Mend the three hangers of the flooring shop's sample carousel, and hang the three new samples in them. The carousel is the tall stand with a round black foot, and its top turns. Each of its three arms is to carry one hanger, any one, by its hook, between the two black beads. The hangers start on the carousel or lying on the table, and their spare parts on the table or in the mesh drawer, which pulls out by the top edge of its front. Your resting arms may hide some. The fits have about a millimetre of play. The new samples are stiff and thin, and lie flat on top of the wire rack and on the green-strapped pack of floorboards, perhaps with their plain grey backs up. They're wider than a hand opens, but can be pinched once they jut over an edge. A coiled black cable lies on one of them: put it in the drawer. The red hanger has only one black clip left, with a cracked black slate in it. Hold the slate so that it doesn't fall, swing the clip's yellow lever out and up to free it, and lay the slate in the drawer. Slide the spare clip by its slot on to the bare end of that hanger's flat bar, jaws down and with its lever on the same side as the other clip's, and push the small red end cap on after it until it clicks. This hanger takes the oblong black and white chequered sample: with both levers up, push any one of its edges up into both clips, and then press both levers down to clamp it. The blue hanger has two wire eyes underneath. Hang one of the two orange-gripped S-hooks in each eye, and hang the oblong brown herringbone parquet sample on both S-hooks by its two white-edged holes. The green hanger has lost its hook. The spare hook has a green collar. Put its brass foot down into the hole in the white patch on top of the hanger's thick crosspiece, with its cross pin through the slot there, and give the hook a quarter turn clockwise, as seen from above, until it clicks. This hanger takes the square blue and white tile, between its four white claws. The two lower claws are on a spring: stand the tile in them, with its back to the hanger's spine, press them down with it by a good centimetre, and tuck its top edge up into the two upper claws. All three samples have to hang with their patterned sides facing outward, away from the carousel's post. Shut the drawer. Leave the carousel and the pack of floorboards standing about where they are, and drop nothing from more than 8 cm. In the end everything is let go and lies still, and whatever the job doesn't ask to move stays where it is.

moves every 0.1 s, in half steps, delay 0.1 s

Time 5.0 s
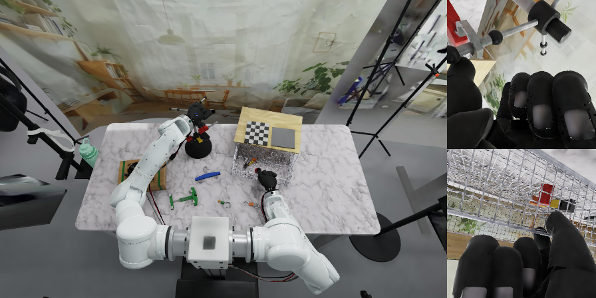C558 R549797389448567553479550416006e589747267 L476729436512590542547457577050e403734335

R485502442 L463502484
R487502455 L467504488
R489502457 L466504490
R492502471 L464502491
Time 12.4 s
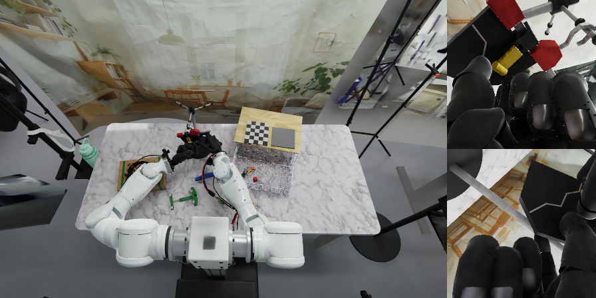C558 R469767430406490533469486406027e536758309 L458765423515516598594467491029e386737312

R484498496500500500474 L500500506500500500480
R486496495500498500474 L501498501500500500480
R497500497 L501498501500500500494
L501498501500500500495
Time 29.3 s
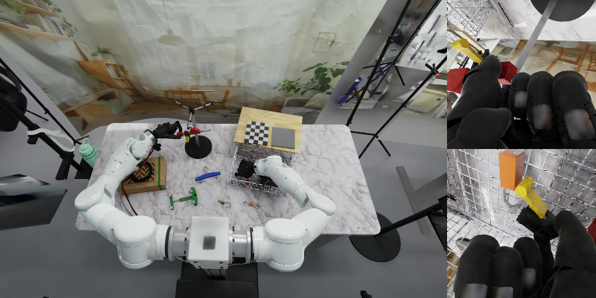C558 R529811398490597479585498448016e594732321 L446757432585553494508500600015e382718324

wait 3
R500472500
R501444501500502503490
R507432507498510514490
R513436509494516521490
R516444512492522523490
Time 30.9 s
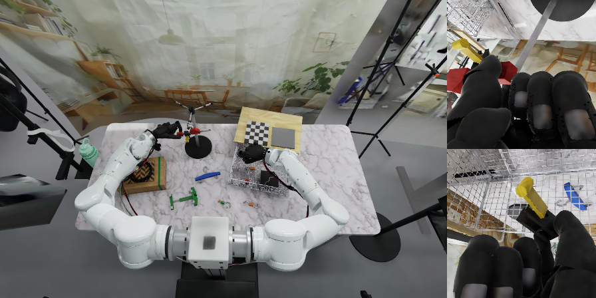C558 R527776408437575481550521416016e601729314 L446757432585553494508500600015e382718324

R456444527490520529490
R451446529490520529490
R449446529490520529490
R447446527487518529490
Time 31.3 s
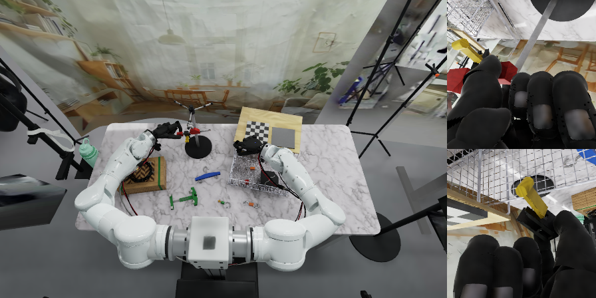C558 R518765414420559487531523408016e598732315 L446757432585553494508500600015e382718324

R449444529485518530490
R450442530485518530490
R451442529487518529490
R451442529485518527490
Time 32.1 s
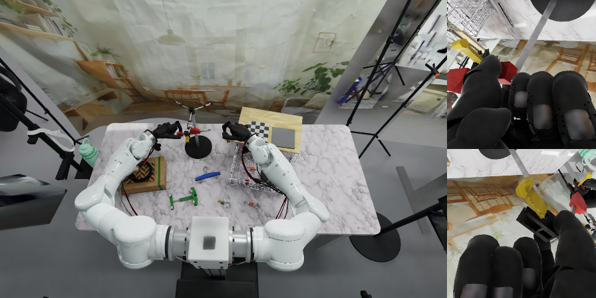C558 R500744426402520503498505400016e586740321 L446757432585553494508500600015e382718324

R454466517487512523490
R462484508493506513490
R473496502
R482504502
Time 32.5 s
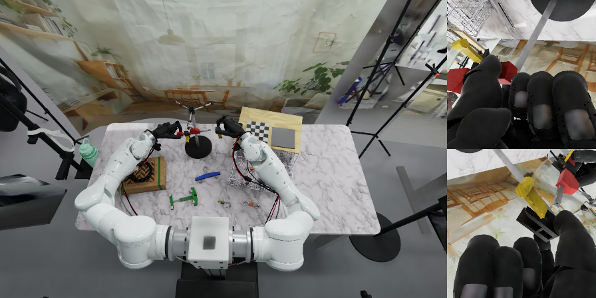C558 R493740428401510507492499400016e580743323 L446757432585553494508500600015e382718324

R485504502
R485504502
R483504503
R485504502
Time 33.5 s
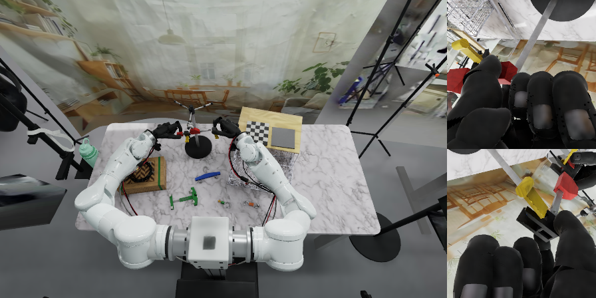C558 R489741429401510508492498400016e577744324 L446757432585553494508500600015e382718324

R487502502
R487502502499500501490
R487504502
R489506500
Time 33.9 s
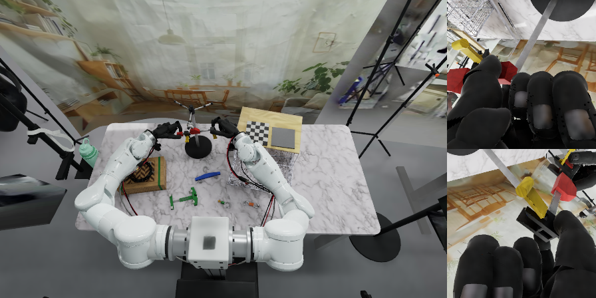C558 R487742429401509508492498400016e576744325 L446757432585553494508500600015e382718324

R486504500
R487504502
R487504502
R487504502
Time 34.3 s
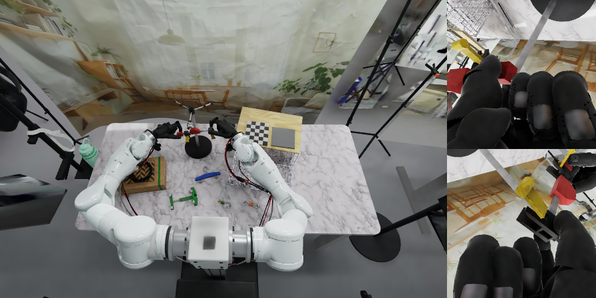C558 R485742429401509507492498400016e574744325 L446757432585553494508500600015e382718324

R492504500
R496502499
hold
hold
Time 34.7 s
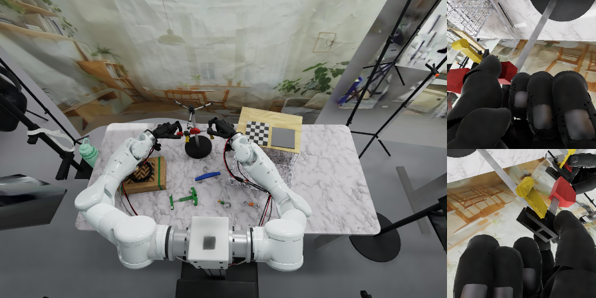C558 R484743429401509507492497400016e573745326 L446757432585553494508500600015e382718324

R485506502
R470510502
R460512501
R462514503
R477508501500500500514
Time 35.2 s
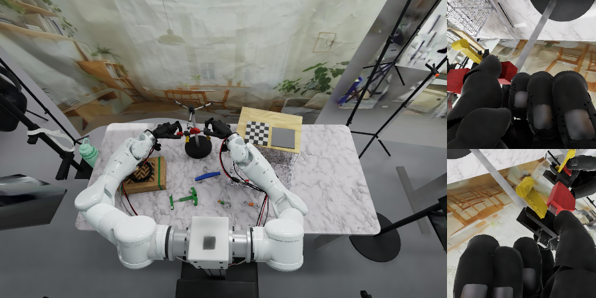C558 R478745430401509508492498400016e570745327 L446757432585553494507500600015e382718324

R492504500500500500512
R494504497499500501507
R496502496
R494502495
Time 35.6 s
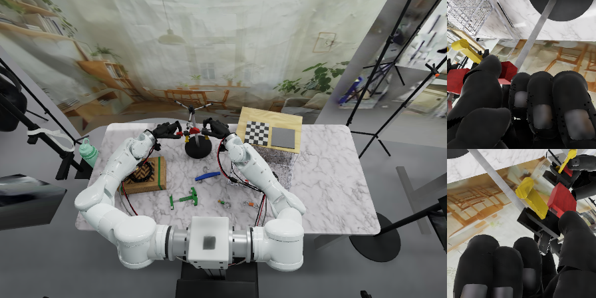C558 R477745430401509509491498400023e568745328 L445757432585553494507500600015e381718324

R494502495
R517514497500498494517
R539528496501496490517
R551542507503498491518
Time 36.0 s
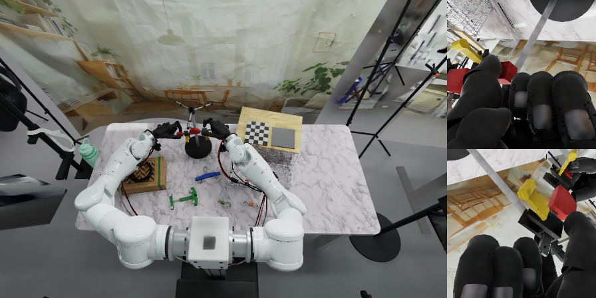C558 R479747429401511506494498400037e570745327 L446757431585553493508500600015e382718324

R552548518503502494511 L496500502
R543558530501504496505 L496500502
R537562537 L496500502
R524544528 L496500502
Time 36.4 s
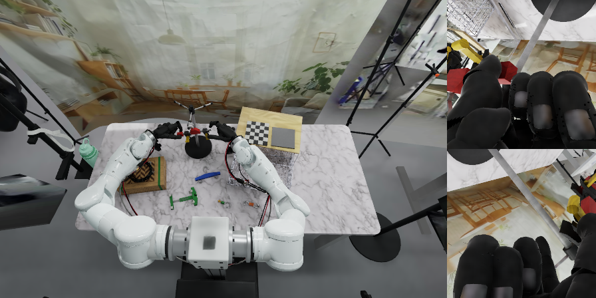C558 R487757433401513507493500400047e571745326 L446757431585553494508500600015e382718324

R501528520
R481522515
R472512504
R470512488 L507504496
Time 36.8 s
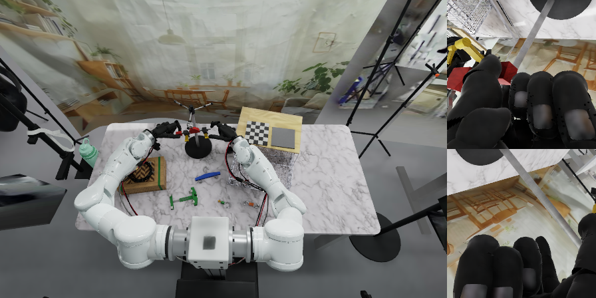C558 R486761437401514509491500400048e569745327 L444756432585553495506499600015e381718324

R474504470 L511506494
R476496456 L514508491
R477482454 L517508491
R476470461 L517508491
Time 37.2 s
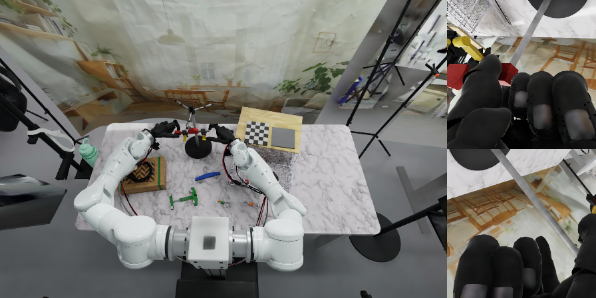C558 R483762431402515509491499400048e569747325 L443756433585553496505499600015e381718324

R486462471 L517506491
R498458479 L520504491
R530472479503496497500 L520504491
R560488477503496491500 L515502492
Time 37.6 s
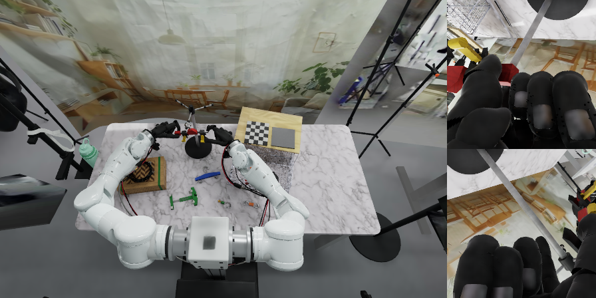C558 R483756426401515506494499400048e574746323 L445757432585553494507500600015e381718324

R553498487503498491500 L506500497
R550508484505496486500
R556516475506492479500
R562522478505494477500
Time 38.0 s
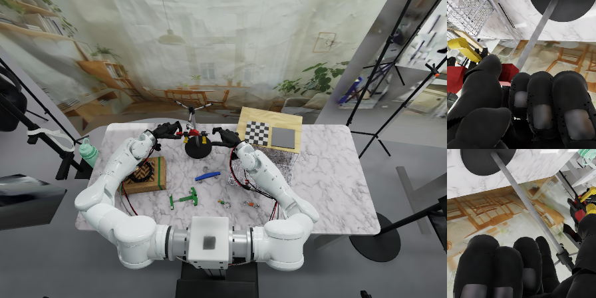C558 R494758421403526502498502400048e583744319 L446757431585553493508500600015e381718324

R557522477505492477494
R559526473506490473494
R556524478506492476500
R553524476505492477500
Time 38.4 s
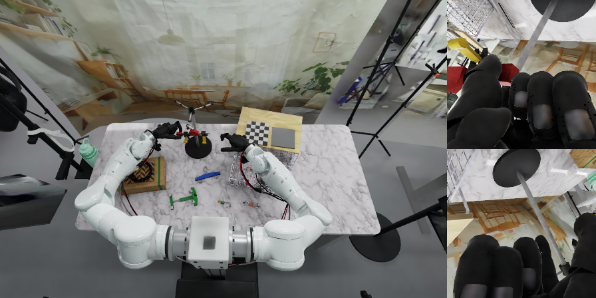C558 R504763416409542497505505400044e592739315 L446757431585553494508500600015e381718324

R557528471505490474500
R552524477505492477500
R550526478505492477494
R554530474505488472494
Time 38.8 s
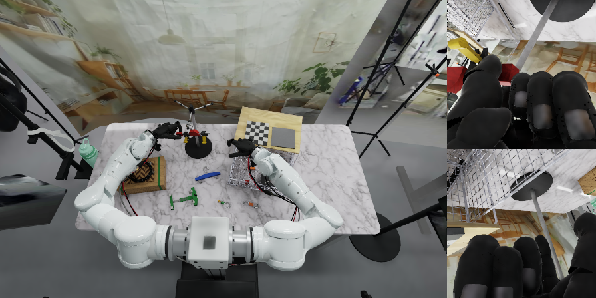C558 R514768411417556493513507401041e598734312 L446757431585553494508500600015e381718324

R547526479503492476500
R546524480505492477500e519486482
R550530476506488473500e519484482
R543526483502492480500
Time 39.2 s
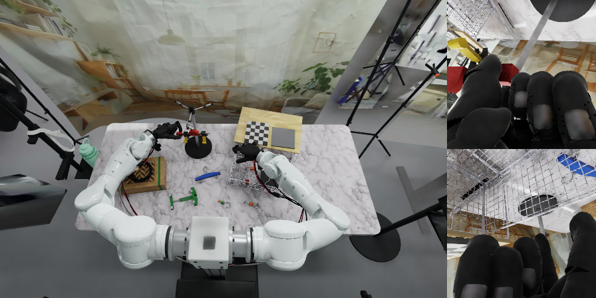C558 R523775405430571488522506403038e603730309 L446757431585553494508500600014e381718324

R540526483504490479500
R546538477505486472500
R538526486502492480500
R533528485502490480500
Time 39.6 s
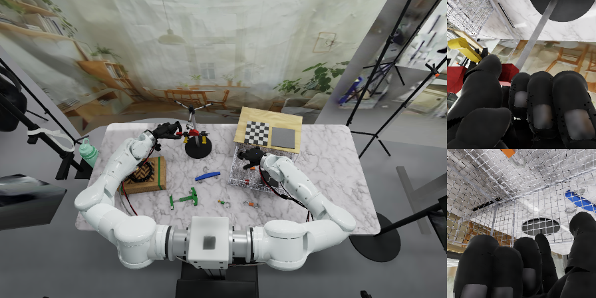C558 R530782401443581485530503405038e605727307 L446757431585553494508500600014e381718324

R542540479505486472500
R533530485504490479500
R528528485501490482500
R529530483504488479500
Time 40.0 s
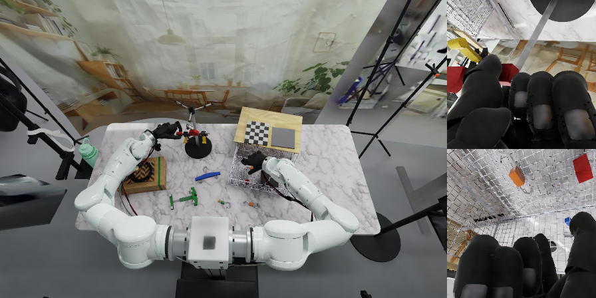C558 R536789397458589482539500408038e607725306 L446757431585553494508500600014e381718324

R532534483502490480500
R526526484501492484500
R521520487501492487500
R518516489501494490500
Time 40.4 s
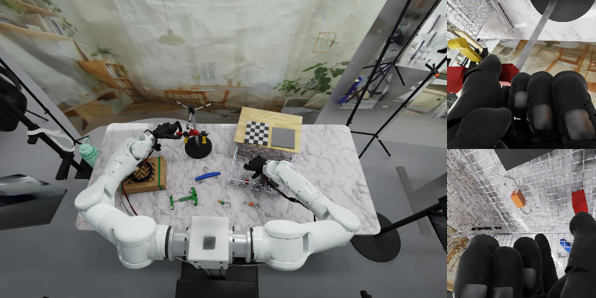C558 R541795393471594480545495411038e607724305 L446757431585553494508500600014e381718324

R514512491503496491500
R512510493501496493500
R510508493500496494500
R513508495501496493500
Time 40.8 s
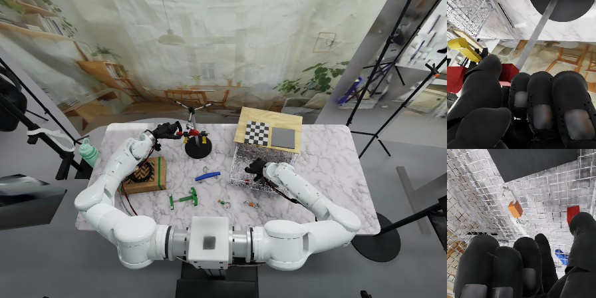C558 R542798391476595479548493412038e608724305 L446757431585553494508500600014e381718324

R514508497501498493500
R511506497501498496500
R507502498
R506500500
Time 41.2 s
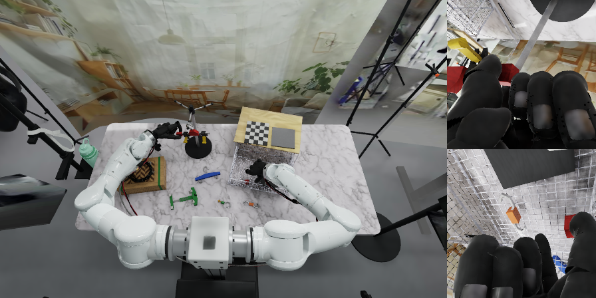C558 R544799390479596479549492413038e608724305 L446757431585553494508500600014e381718324

R504498501
R506498503
R506498503
R503498503
hold
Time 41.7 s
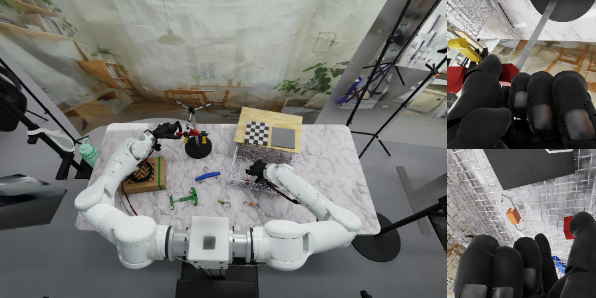C558 R544799390479596480549492413038e607725306 L446757431585553494508500600014e381718324

hold
R485516505497486506500
R468534505495472514500
R463544507495474514500
R472546507495480509500
R479542502496490504500
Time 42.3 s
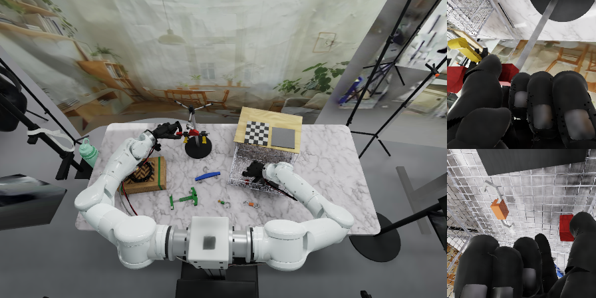C558 R538807391476593472565494424038e603729309 L446757431585553494508500600014e381718324

R486538500
R480522501
R475508501
R475500509
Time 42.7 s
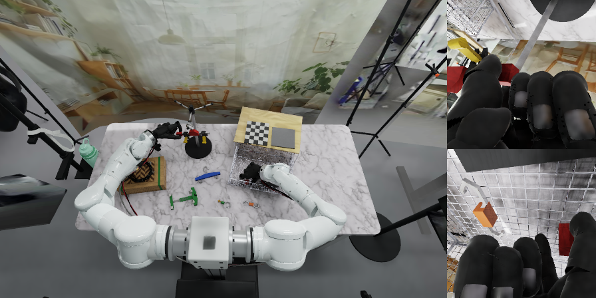C558 R535811391476593472565494425038e600732312 L446757431585553494508500600014e381718324

R476500516
R480500522
R482500525
R482500525
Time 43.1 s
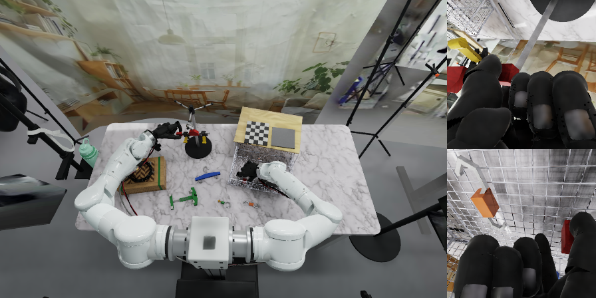C558 R531811395475593471565494425038e597733315 L446757431585553494508500600014e381718324

R482500525
R489482506500506500500
R494464489501510499500
R489450473501518496500
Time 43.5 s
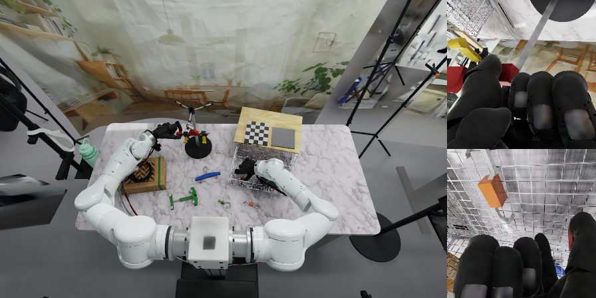C558 R529808397475593473562494422038e596734315 L446757431585553494508500600014e381718324

R480446465503526494500
R478464474503514497500
R485488486
hold
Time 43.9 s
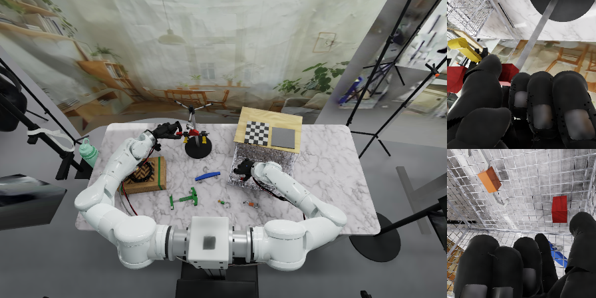C558 R527802393475594476553493416037e600732311 L446757431585553494508500600014e381718324

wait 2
R497502497492514503500
R497504497485526505500
R494504497482528505495
R494502497482528508495
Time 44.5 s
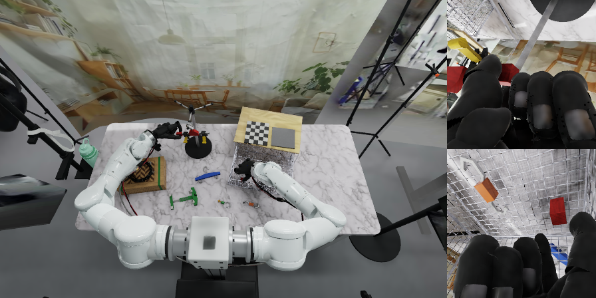C558 R527803392469591472540485410036e599733311 L446757431585553494508500600014e381718324

R493502499483530506495
R496504499482530505500
R491502497480528506500
R496504502483528506500
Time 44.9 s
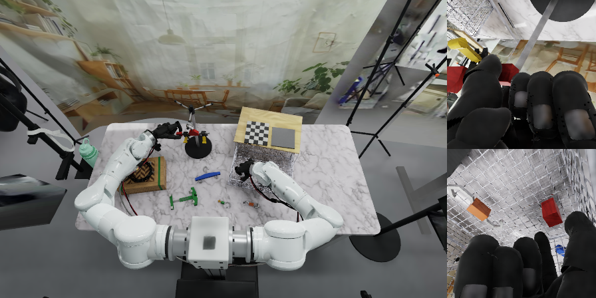C558 R527803391459585467521474406031e597736311 L446757431585553494508500600014e381718324

R499506501485528505500
R499508499483528503500
R496512499489518503495
R496518499494508503495
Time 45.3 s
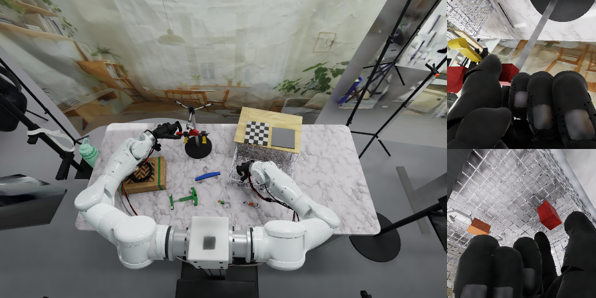C558 R526805391451581467505465406028e595738311 L446757431585553494508500600014e381718324

R499518499496504502500
R500514500
R497514500
R499516499
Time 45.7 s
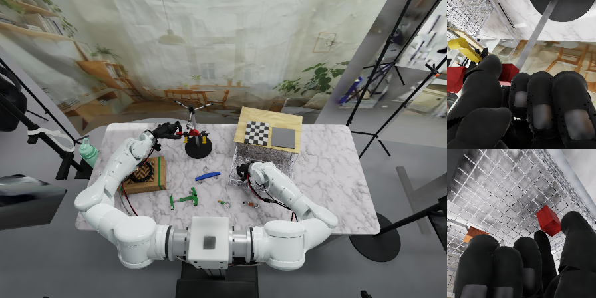C558 R527808391450580467504464407026e594739311 L446757431585553494508500600014e381718324

R497518497
R499512499
R497506497500500500481
R499502499500500500481
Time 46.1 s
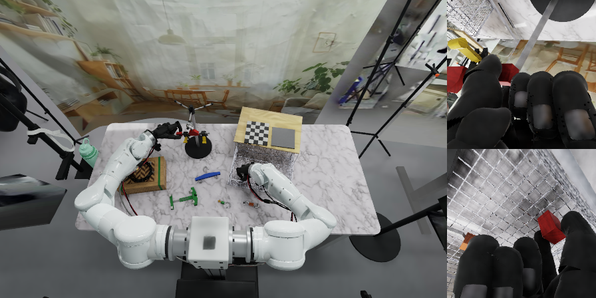C558 R527810391450580467504463407014e593739311 L446757431585553494508500600014e381718324

R499502499500500500494
R497500500500500500494
R497500500500500500494
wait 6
R504472507
R512444514501500501490
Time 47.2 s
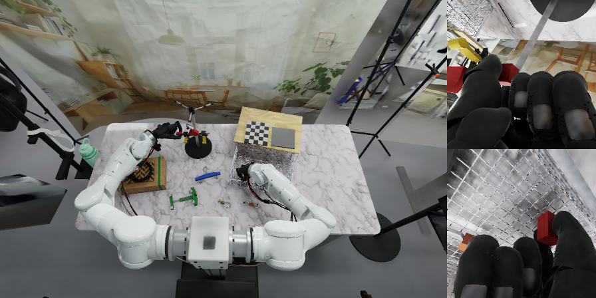C558 R526809390450580465504462408014e594739311 L446757431585553494508500600014e381718324

R515422531506506514490
R515420533511512524490
R510422534512514528490
R504424531512514531490
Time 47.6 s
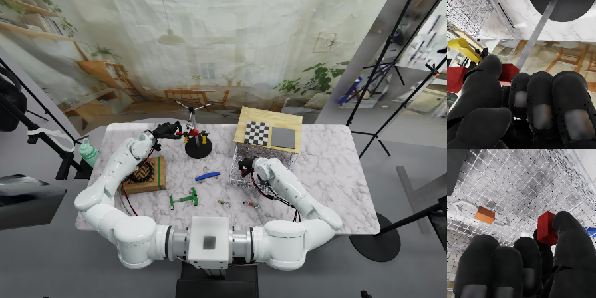C558 R527794396437573473503468405014e598736309 L446757431585553494508500600014e381718324

R493422534514512532490
R487424534515512533490
R479426535514512535490
R474430533512512534490
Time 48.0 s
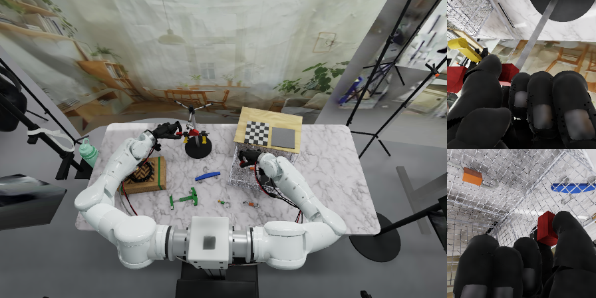C558 R524778403419557486501477403014e599736306 L446757431585553494508500600014e381718324

R464432532514510535490
R459434533514510535490
R457438531512510534490
R459440533512512534490
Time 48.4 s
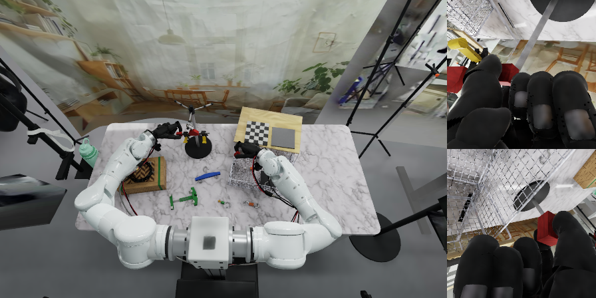C558 R516765410407536497498487401014e594741306 L446757431585553494508500600014e381718324

R459442533514512535490e455540499
R456442530513512536490e449540502
R456442530511512535490
R457444528511512535490
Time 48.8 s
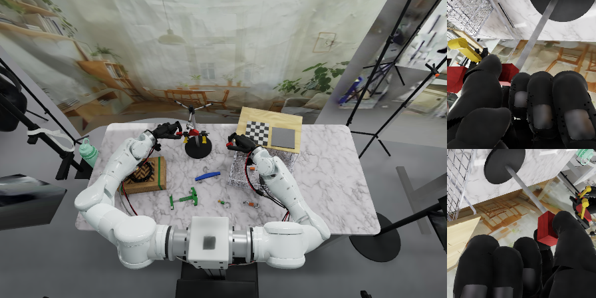C558 R506753416401512507492495400014e585748306 L446757431585553494508500600014e381718324

R457446528511512535490
R456450524511512535490
R458458521511510532490
R458470518508510529490
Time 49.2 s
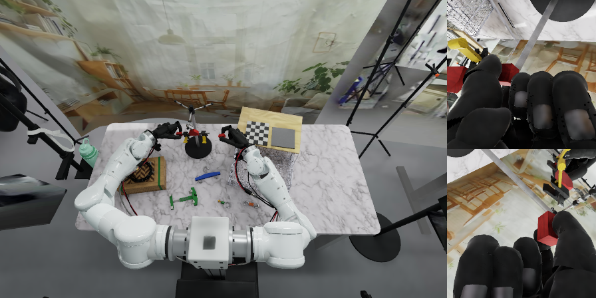C558 R497742421402487515485500401014e575753308 L446757431585553494508500600014e381718324

R468490514502506515490
R476502505
R489504506
R489504506
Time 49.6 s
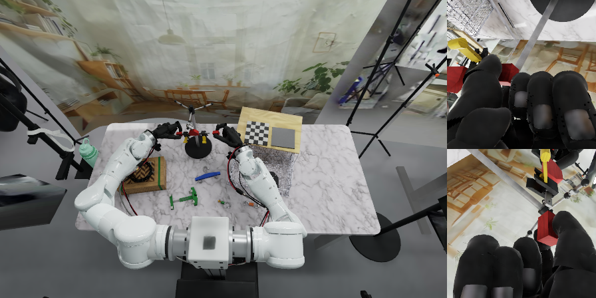C558 R492741422403480517483500402014e569756309 L446757431585553494508500600014e381718324

R489506506
R487504505
R490504505
R497502503
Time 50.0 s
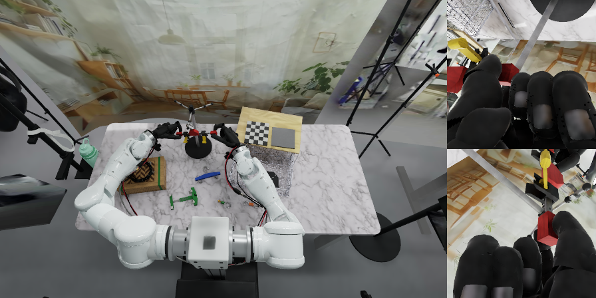C558 R489742423404480517483500402014e567756310 L446757431585553494508500600014e381718324

R503500503
R503498503
R503500503
R503500503
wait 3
R496500504499502504490
R490502505499504507490
R486504503497502506490
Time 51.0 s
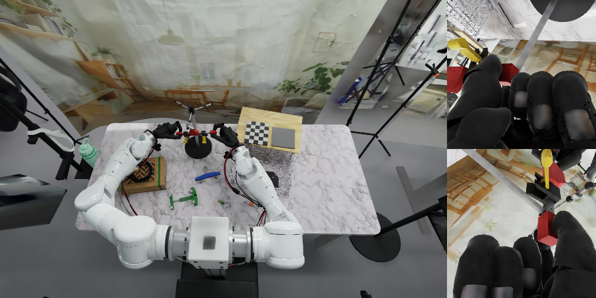C558 R488741424404478519480499402014e566756311 L446757431585553494508500600014e381718324

R486508500
R486508500
R483508501
R482510499 L504500498
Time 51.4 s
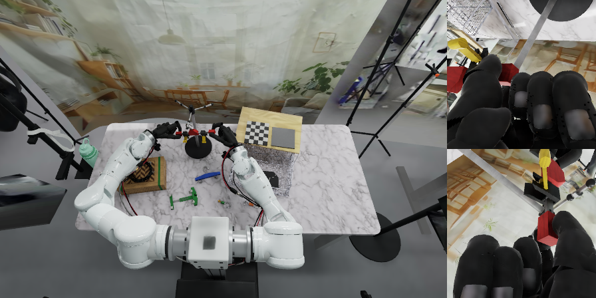C558 R487742425405477520480499402014e563756311 L445757432585553494507500600014e381718324

R480510498 L507500498
R481510494 L507500498
R483510492 L510500495
R484510491 L510500495
